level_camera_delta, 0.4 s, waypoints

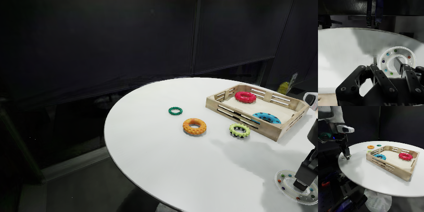R 340 348 233, -1 100 0, -86 -1 -51, 46. Camera 365, -2 49 87, 100 4 0

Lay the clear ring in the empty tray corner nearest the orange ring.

R501503506500500499500
